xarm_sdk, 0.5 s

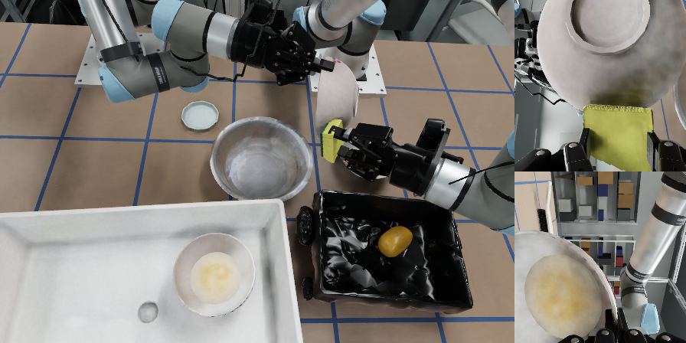R 407 174 379, 30 95 -5, -2 6 100, 6. L 515 194 307, -52 -83 -18, 3 19 -98, 47. Camera 870 18 798, -50 6 -86, 1 100 6
right.set_servo_cartesian([406.6, 173.9, 379.3, 92.8, 1.9, 162.5])
right.set_gripper_position(58)
left.set_servo_cartesian([515.4, 193.7, 306.6, -100.2, -4.0, 148.7])
left.set_gripper_position(456)

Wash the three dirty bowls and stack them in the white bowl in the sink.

right.set_servo_cartesian([412.3, 171.4, 381.3, 92.5, -0.8, 153.1])
right.set_gripper_position(1)
left.set_servo_cartesian([509.9, 220.4, 314.0, -100.6, -2.2, 154.4])
left.set_gripper_position(69)
